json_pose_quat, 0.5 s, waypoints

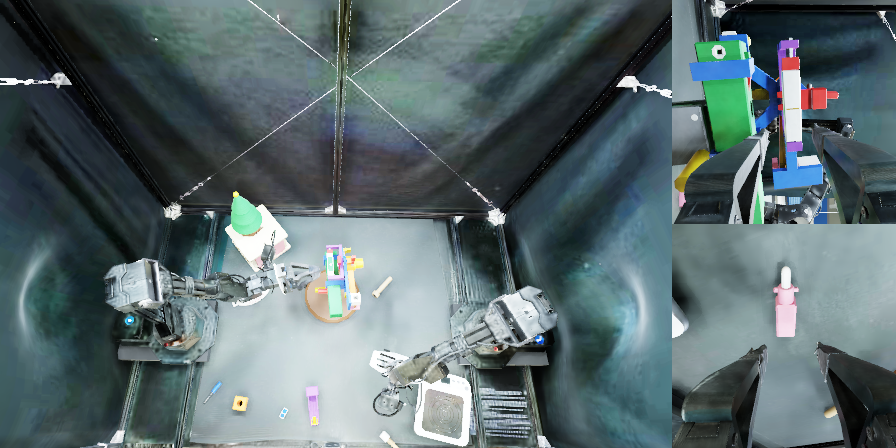R -86 -181 60, 22 -7 -97, 32 95 1, 37. L 131 56 222, 31 -95 5, 3 6 100, 32. Camera -217 19 1256, 44 -1 -90, 1 -100 2
{"right": {"position": [-0.086, -0.181, 0.060], "rotation": [0.114, 0.164, 0.980, -0.014], "gripper": 0.037}, "left": {"position": [0.131, 0.056, 0.222], "rotation": [0.717, 0.679, 0.123, 0.096], "gripper": 0.032}}

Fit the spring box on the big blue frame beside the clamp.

{"right": {"position": [-0.080, -0.185, 0.055], "rotation": [0.117, 0.166, 0.979, -0.020], "gripper": 0.036}, "left": {"rotation": [0.718, 0.680, 0.121, 0.090]}}
